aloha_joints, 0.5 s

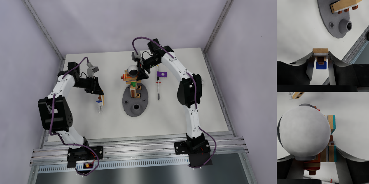R joints 21 127 122 -61 -55 -60, 411 -12 177, -9 85 -52, 100 8 -4, 63. L joints 3 99 75 -54 46 24, 329 214 127, 20 -71 -67, -50 -66 56, 31. Camera -179 4 974, 50 -2 -86, -6 -100 -1
[0.054, 1.721, 1.314, -0.938, 0.805, 0.415, 0.33, 0.370, 2.209, 2.121, -1.070, -0.952, -1.040, 0.67]

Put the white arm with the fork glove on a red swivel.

[-0.006, 1.782, 1.395, -0.864, 1.014, 0.760, 0.00, 0.370, 2.209, 2.121, -1.070, -0.952, -1.041, 0.23]
